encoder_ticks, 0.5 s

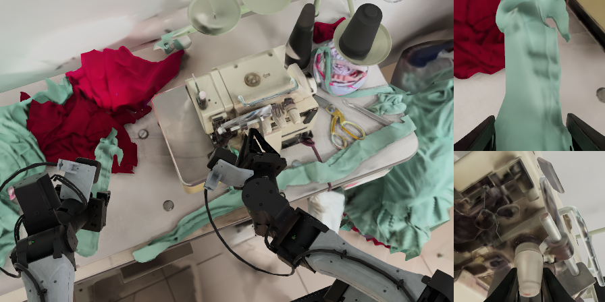R joints 31 66 30 20 42 -54, 348 -151 211, 96 -20 -22, 11 -45 89, 18. L joints 0 85 60 -32 19 26, 371 176 143, 51 -32 -80, -52 -85 1, 52. Camera 62 7 1059, 31 -12 -94, -35 -94 0
2402,2804,2387,2272,2521,1434,18,2047,3017,2728,1685,2264,2341,52

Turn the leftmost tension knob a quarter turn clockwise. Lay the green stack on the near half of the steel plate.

2396,2798,2388,2264,2507,1769,16,1979,2939,2746,1681,2152,2160,48
